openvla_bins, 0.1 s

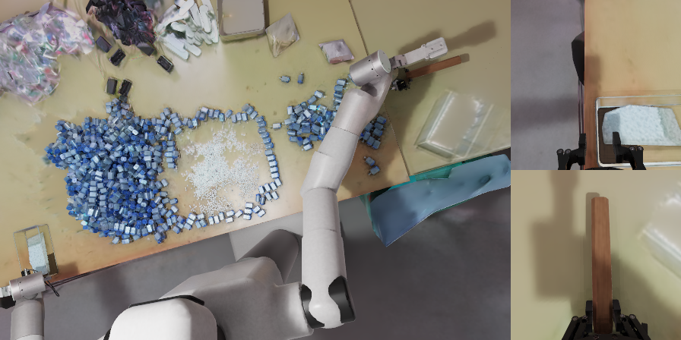R 453 -283 1008, 68 -13 72, 28 96 -9, 24. L -804 399 1185, -55 24 80, -29 -95 9, 33. Camera 1116, -21 -3 -98

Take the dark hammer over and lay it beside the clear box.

134 126 120 130 136 116 0 128 128 128 128 128 128 124
